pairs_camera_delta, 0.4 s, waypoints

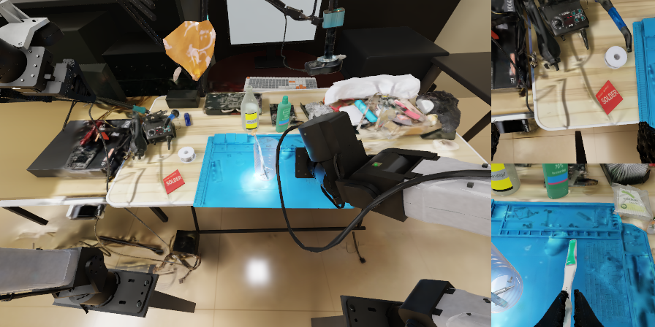R 159 -23 486, 5 -25 97, 100 -2 -6, 7. L -346 -131 378, 7 17 98, 100 5 -8, 94. Camera 511, -5 -63 -78

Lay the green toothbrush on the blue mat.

R: position x=+0 y=+53 z=+32 rotation rx=+4.6 ry=-1.7 rz=+2.7 grip=-5 | L: position x=+0 y=+0 z=+0
